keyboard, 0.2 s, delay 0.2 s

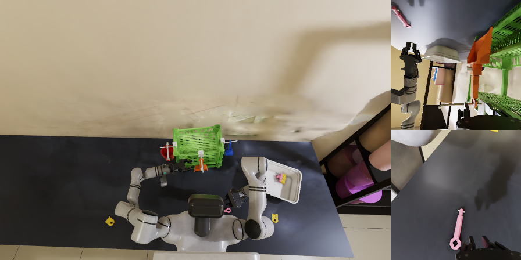R 190 1326 322, -42 91 -4, -35 -12 93, 22. L -38 1175 511, 96 8 26, -27 14 95, 39. Camera 1422, -1 84 54, 100 1 0

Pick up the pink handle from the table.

R> d1 f4 s3 k1 e2
